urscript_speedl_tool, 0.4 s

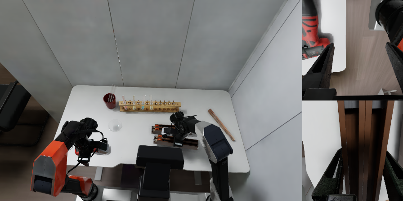R 150 975 369, -19 98 1, 16 2 99, 42. L -290 859 241, -3 99 -15, 4 -15 -99, 70. Camera 1042, 1 83 56, 100 -1 0

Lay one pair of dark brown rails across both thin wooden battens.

speedl(in_tool([-0.102, 0.044, -0.045, 0.06, 0.00, -0.25]), a=5) # right
rq_move(255) # right
speedl(in_tool([0.000, 0.000, 0.000, 0.00, 0.00, 0.00]), a=5) # left
rq_move(67) # left
